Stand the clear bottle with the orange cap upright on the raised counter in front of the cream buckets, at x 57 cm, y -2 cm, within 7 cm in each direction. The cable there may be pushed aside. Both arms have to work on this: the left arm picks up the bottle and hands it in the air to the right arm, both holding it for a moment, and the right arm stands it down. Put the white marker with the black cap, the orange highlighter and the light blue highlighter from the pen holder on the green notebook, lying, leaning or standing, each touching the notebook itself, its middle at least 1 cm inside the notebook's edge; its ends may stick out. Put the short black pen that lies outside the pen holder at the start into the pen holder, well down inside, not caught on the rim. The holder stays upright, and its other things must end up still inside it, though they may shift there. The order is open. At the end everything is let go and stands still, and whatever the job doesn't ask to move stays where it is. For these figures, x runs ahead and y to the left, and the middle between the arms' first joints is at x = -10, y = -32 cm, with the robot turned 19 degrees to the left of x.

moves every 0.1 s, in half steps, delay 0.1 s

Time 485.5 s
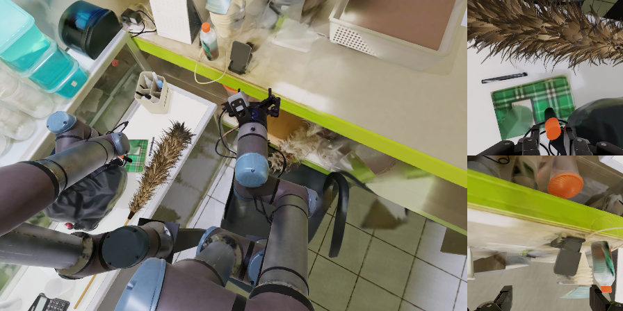C572 R505660355506534594400500506087 L355735332501600500470500405030

L562434632504492504500
L576450663504490504500
L585462682505488506500
L591470690505488506500
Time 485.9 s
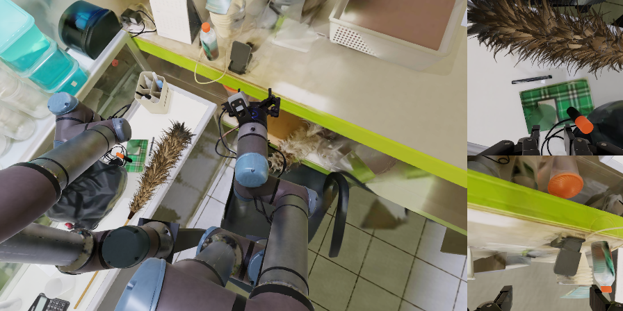C572 R505660355506534594400500506087 L363726349500600502473502404030

L593474693507488505500
L595476695507488505519
L595476695507488505519
L593476696505488506519
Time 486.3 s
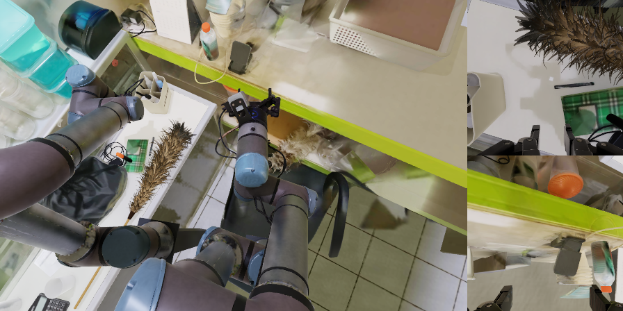C572 R505660355506534594400500506087 L374722372497600505478504402030

L593476696505486506519
L594480698505486506513
L594482698505486506500
L587502680504488504500
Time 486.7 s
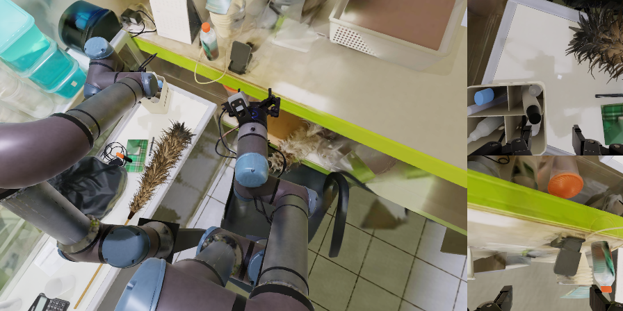C572 R505660355506534594400500506087 L385719396494600507484506402049

L579520663504490504500
L556538616503494503500
L537552574
L521544541
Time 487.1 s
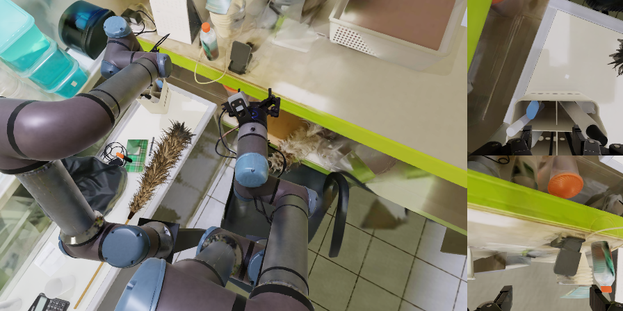C572 R505660355506534594400500506087 L394722414492599508487507401049

L510532520
L504520510
L501510504
L500506503
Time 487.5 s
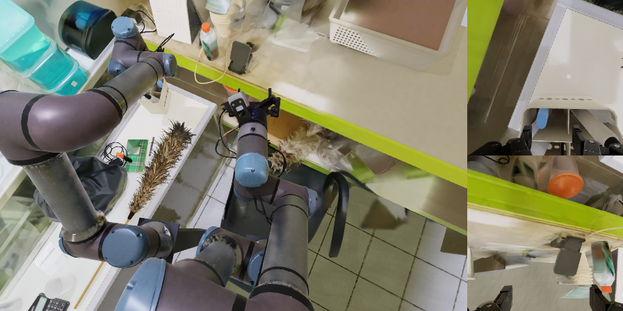C572 R505660355506534594400500506087 L395725416492599508487507401049

hold
hold
hold
hold
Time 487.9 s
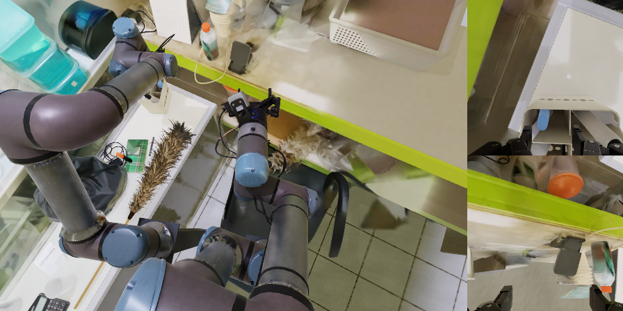C572 R505660355506534594400500506087 L395726417492599508487507401049

hold
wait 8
L500518500
L499534501
L497556506
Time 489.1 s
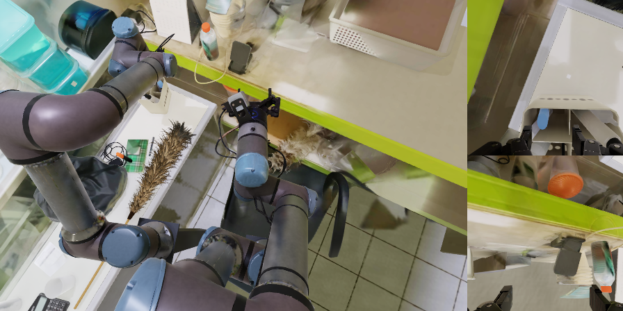C572 R505660355506534594400500506087 L395726417492599509487508401049

L494576505
L494574505
L496568504
L496558504
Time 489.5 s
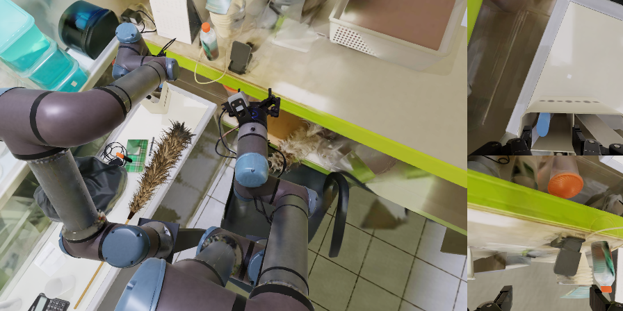C572 R505660355506534594400500506087 L394734417492599508487507401049

L497552503
L497538503
L499526501
L500514500499498501460
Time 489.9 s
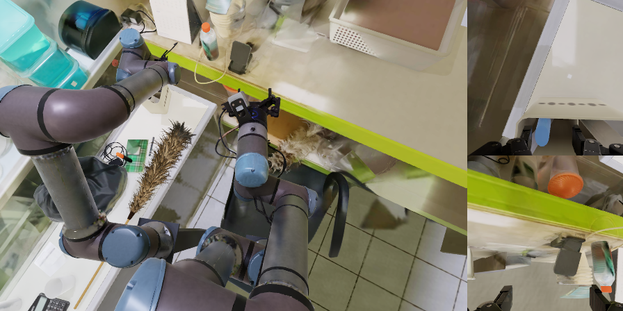C572 R505660355506534594400500506087 L394739418492599508487507401049

L500508500499498501460
L500504500500498500460
hold
L501502501500500500460
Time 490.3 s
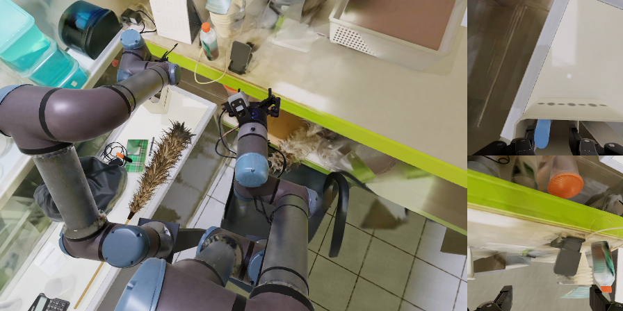C572 R505660355506534594400500506087 L394739418492599508488507401026

L501502501500500500475
L500502500500500500485
L500502500500500500485
L501502499500500500485
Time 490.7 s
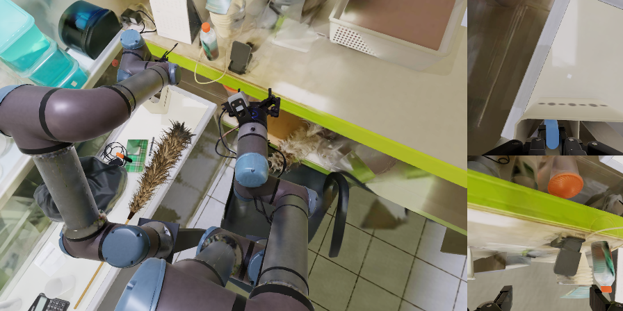C572 R505660355506534594400500506087 L394739418492599508488507401016

hold
L501482499
L500464497
L500422497
L500384500
L499344501
L499320501
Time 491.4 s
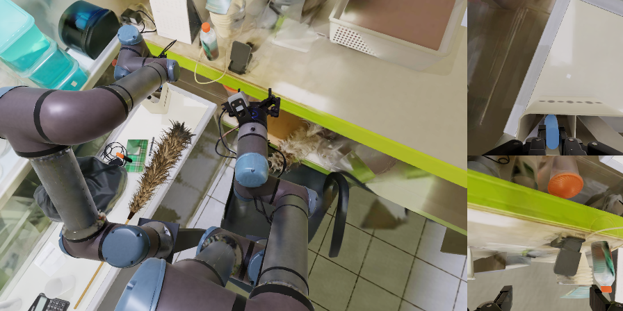C572 R505660355506534594400500506087 L394730418492599508488507401016

L500302500
L499292499
L497288497
L499286496
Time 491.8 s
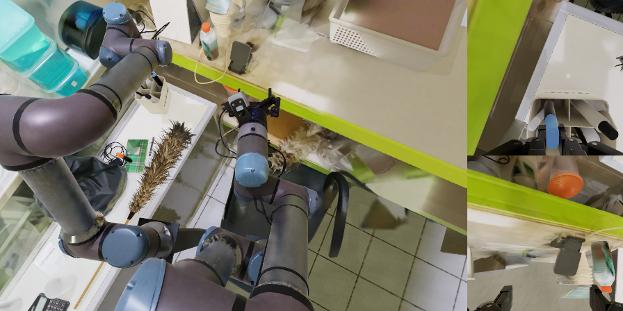C572 R505660355506534594400500506087 L394707418492599508488507401016

L485334454499500499490
L471380413
L457446372497500500490
L446496341
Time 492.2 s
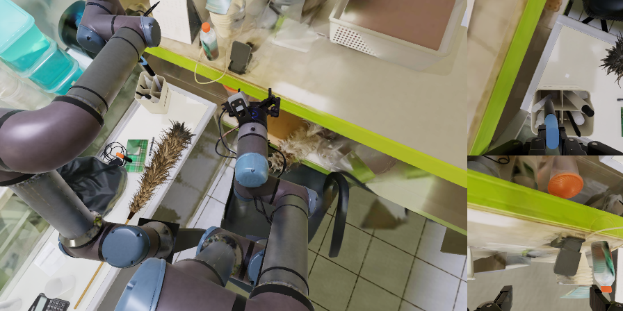C572 R505660355506534594400500506087 L392689412492599508488507401016

L441534324496502501490
L439552318
L438562314496500501490
L436566313
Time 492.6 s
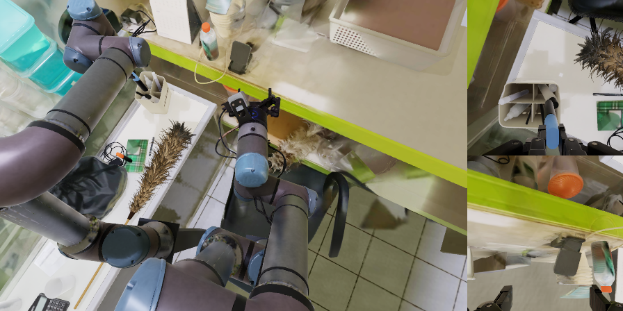C572 R505660355506534594400500506087 L386692394492599506488505401016

L438568311494500500490
L436570310
L436570310
L438572311496500498490
